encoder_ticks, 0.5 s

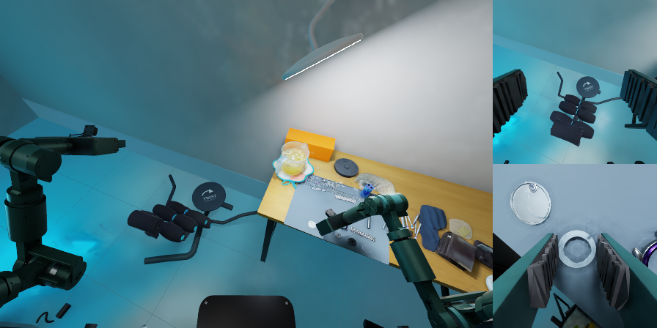R joints -95 83 98 -104 12 87 -12, 407 -318 19, 21 9 -97, 36 -93 -1, 31. L joints 57 79 -85 -117 0 103 -17, 552 448 340, 74 -2 -67, -3 -100 0, 80. Torso joints 60. Base. Camera 59 1 830, 64 0 -77, 0 -100 0
966,2993,3165,863,2183,3040,1915,31,2697,2949,1076,720,2052,3218,1856,80,60,0,0,2048

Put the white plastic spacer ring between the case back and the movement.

963,2995,3165,867,2183,3034,1914,43,2697,2949,1076,720,2052,3218,1856,80,60,0,0,2048
